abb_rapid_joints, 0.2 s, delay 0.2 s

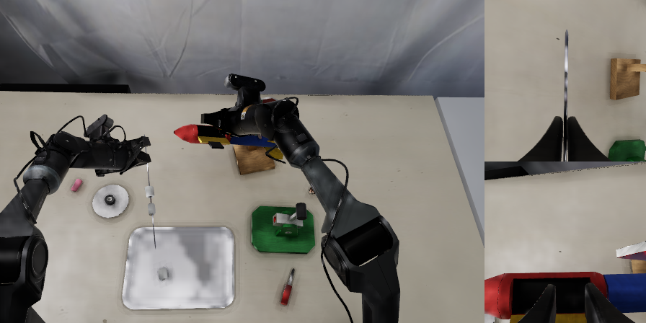R joints 26 123 -113 16 49 17, 484 -2 219, 47 43 -77, 18 -90 -39, 20. L joints 3 110 -74 -50 48 16, 436 190 139, 37 -54 -76, 15 -77 62, 1. Camera -4 -3 926, 48 -5 -88, -2 -100 4
T_ROB_R: MoveAbsJ [26.3,122.7,-112.9,15.8,49.4,16.6], vmax, fine, tool0;
T_ROB_R: g_MoveTo 20.5;
T_ROB_L: MoveAbsJ [2.6,109.9,-74.1,-50.2,48.0,15.9], vmax, fine, tool0;
T_ROB_L: g_MoveTo 1.5;

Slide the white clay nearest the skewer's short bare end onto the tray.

T_ROB_R: g_MoveTo 18.6;
T_ROB_L: g_MoveTo 0.0;
